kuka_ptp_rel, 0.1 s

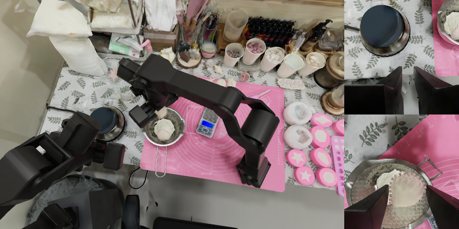R joints 43 111 93 -73 0 15, 265 -63 99, -1 -1 -100, 47 -89 0, 42. L joints -52 69 66 -68 -10 -25, 176 129 177, 34 -15 -93, -42 -91 0, 14. Camera 29 -50 742, 31 -7 -95, -24 -97 -1

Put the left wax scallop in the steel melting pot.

R: PTP_REL {A1 1.13, A2 0.10, A3 -2.58, A4 2.68, A5 0.10, A6 2.89}
R: GRIP(37.3)
L: GRIP(13.4)
